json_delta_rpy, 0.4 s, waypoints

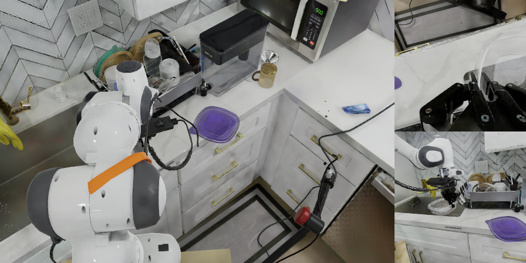R 438 -11 88, -1 0 -100, -31 95 0, 15. Camera -263 -153 1026, 62 -4 -78, -6 -100 0

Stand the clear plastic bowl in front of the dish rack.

{"arm": {"position": {"x": 87.6, "y": -81.8, "z": -2.7}, "rotation": {"roll": 0.1, "pitch": -0.7, "yaw": 23.0}, "grip": 0.01}}
